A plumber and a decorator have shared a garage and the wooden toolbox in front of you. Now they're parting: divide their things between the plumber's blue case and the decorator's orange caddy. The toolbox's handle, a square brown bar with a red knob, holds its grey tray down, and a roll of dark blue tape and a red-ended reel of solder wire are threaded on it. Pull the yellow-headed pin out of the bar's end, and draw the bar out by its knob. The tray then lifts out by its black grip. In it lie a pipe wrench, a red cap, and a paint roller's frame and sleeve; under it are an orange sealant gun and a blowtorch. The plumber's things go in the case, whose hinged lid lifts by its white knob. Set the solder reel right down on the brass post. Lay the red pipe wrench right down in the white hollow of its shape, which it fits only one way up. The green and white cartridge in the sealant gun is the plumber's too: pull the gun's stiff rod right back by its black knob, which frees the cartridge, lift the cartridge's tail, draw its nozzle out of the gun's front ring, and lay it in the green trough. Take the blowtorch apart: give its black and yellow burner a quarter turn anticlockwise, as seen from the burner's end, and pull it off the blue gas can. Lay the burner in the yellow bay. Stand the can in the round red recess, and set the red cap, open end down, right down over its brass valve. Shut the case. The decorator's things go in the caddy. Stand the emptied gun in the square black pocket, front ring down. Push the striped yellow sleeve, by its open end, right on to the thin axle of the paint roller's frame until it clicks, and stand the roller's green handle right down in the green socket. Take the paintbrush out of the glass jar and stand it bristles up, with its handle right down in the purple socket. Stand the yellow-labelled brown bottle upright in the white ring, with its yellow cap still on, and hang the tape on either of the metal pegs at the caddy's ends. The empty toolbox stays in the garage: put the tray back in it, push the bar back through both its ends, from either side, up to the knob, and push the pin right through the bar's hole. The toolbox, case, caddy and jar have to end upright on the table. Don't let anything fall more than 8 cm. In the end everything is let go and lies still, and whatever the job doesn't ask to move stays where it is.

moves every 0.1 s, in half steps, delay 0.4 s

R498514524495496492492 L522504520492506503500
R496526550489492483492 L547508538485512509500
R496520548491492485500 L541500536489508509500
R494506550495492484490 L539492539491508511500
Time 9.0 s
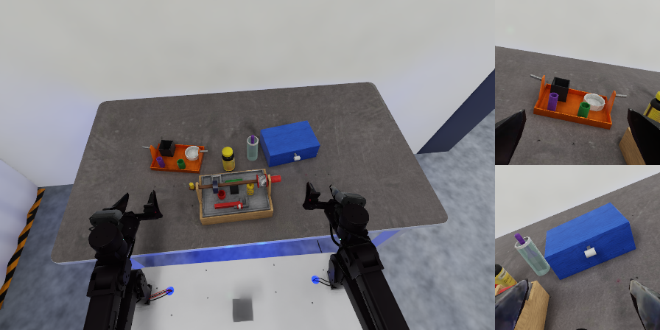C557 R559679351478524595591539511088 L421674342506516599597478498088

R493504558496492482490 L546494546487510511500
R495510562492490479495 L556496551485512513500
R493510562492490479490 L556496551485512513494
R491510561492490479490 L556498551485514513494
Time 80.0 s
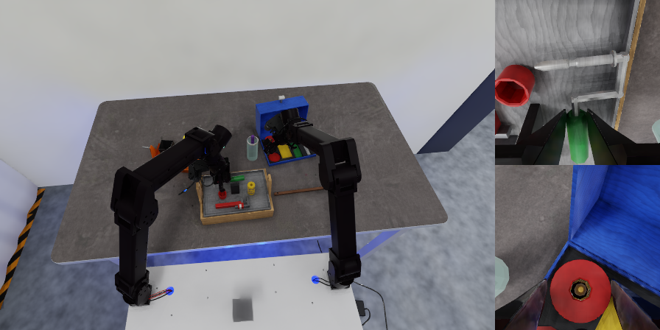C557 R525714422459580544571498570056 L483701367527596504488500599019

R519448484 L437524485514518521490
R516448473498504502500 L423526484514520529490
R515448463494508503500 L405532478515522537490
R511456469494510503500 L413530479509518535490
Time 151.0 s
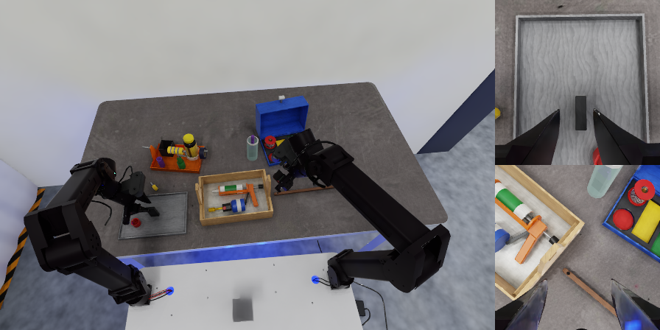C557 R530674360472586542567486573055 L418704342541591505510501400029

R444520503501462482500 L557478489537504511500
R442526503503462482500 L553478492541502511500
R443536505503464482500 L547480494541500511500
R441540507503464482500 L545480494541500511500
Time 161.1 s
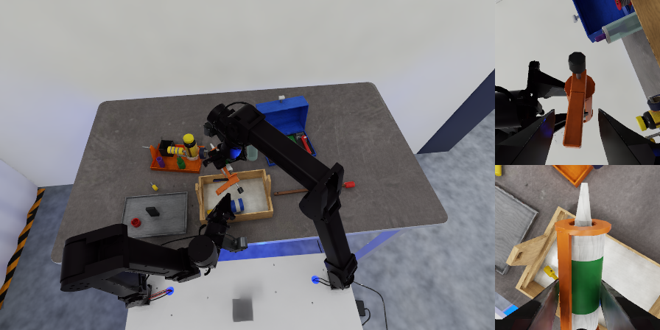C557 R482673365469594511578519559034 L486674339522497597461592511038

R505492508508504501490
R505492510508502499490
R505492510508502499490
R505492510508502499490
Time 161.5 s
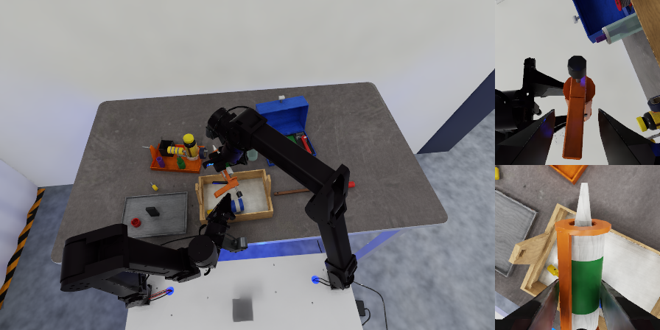C557 R483673363469594512582520554034 L486674339523497597462592511038

R505492510508502499490
R505494508506502499490
R504496504
hold
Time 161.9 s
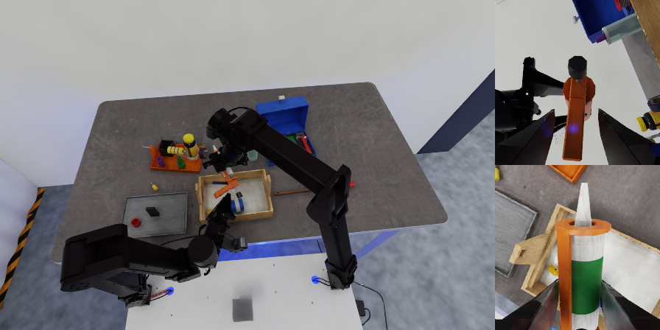C557 R483673362469594513582520553034 L486674339523497597461592511038

hold
hold
hold
hold
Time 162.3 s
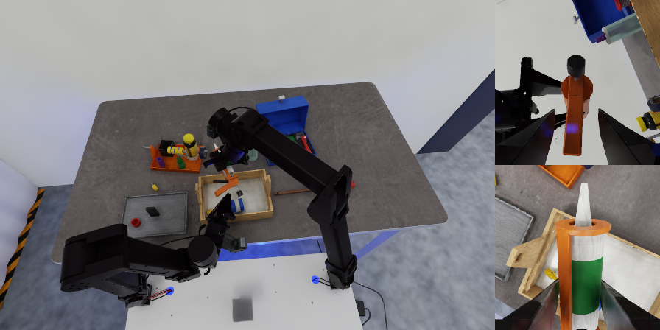C557 R484672364469594516583518553034 L486674339523497597461592511038

L506500521500500502500
L509498535498498504500
L511498533498498506500
L512500527498500506500
L510500525
L508498523498500504500
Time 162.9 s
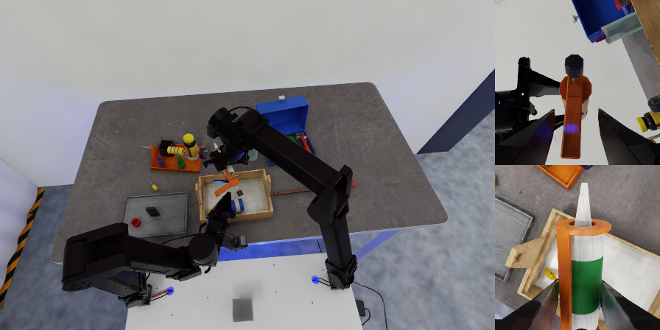C557 R484672364469594516583518553034 L486674341522498597461591511038

L506498519
L507500517
L505498510
L505498508
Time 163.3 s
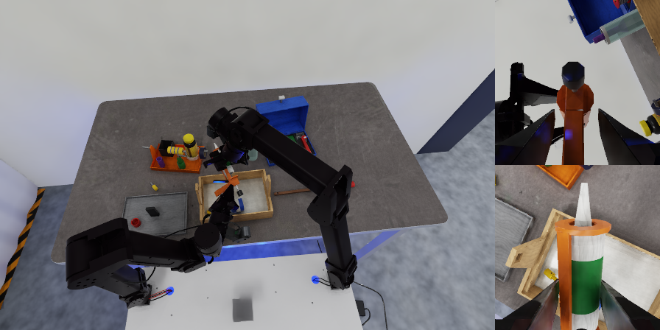C557 R484672364469594516583518553034 L488674347522500598458590510038

L505498512
L505498514
L503498508500500500462
L504498502500500500462
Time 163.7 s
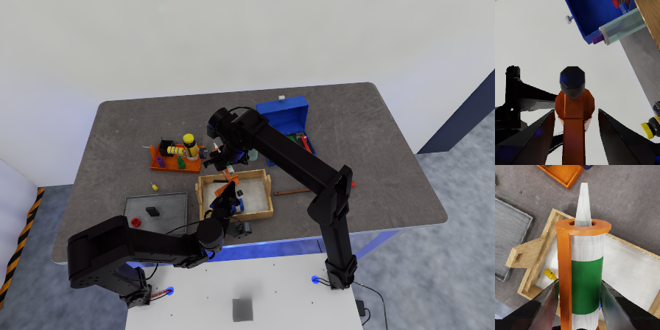C557 R484672364469594516583518553034 L489674350521501598457590509038

L502498502500500500476
L502500502500498500484
L502500502500498500484
L502498500500500500484
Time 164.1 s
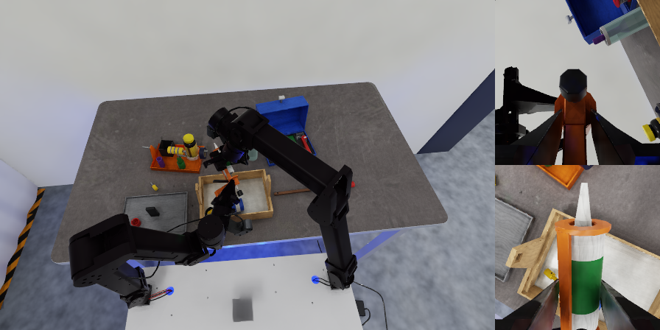C557 R484672364469594516583518553034 L489674352521501598457590509025

hold
hold
hold
hold
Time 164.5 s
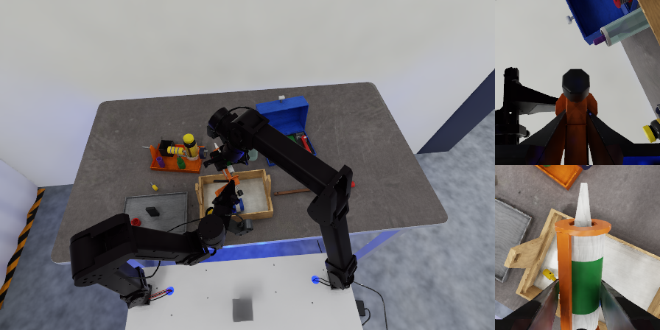C557 R484672364470594517583517553034 L489674352521501598457590509017

R498500500500500500515
R498500500500500500515
R500500500500500500513
hold
hold
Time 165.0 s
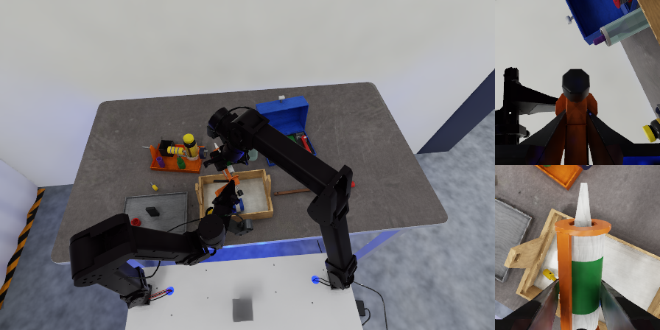C557 R484672364470594517583517553035 L489674352521501598457590509017

hold
hold
R511480493494512496500 L496502496497510492490
R521458486491522489500 L495508492493522485490
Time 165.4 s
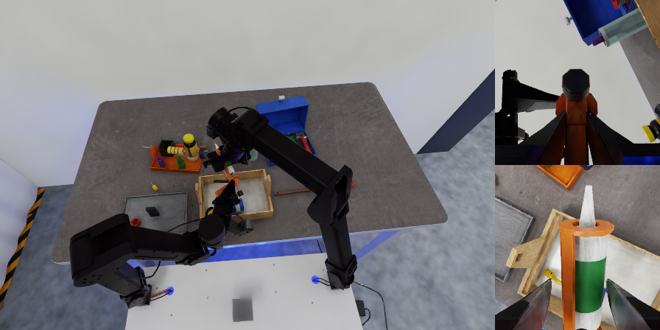C557 R484672364469594517583518553048 L489674352521502598456590508017

R530466482482526499500 L497510494488526477490
R534492483473526506500 L500512496484526473490
R529506492471526514500 L502508498483522468490
R520508496473524514500 L504508500483520466490
